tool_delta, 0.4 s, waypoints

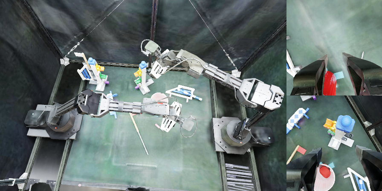R 47 712 473, -48 82 30, 52 0 85, 60. L 181 879 260, 34 94 9, -47 25 -85, 27. Camera 984, 1 91 42, 100 -1 0

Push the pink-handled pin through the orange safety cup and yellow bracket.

R500500500500500500501 L433562518469460522499
